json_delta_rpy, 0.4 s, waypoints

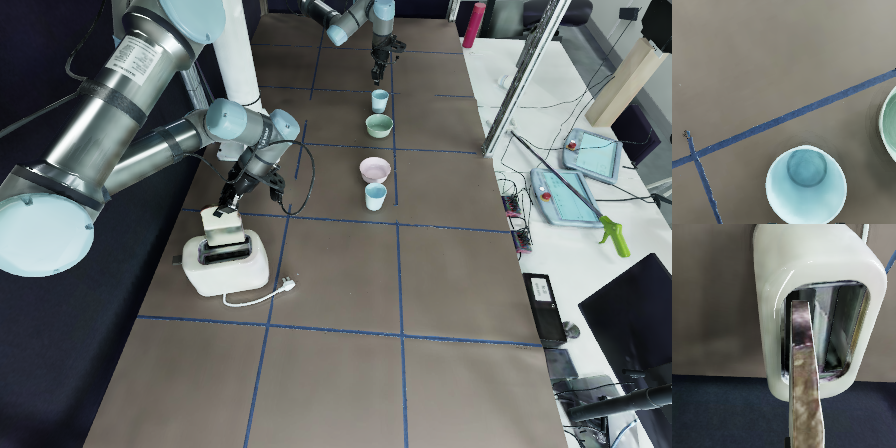R 73 -594 280, -62 -28 -73, 24 -96 17, 12. L 522 251 156, 4 10 -99, -36 -93 -11, 40. Camera 418 -1135 1015, -3 58 -82, 100 6 1

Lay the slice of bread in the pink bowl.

{"right": {"position": {"x": 111.0, "y": -8.2, "z": 78.5}, "rotation": {"roll": -4.4, "pitch": -2.0, "yaw": 3.8}}, "left": {"position": {"x": 0.3, "y": 0.2, "z": 0.2}, "rotation": {"roll": 0.0, "pitch": 0.0, "yaw": 0.1}, "grip": 0.45}}
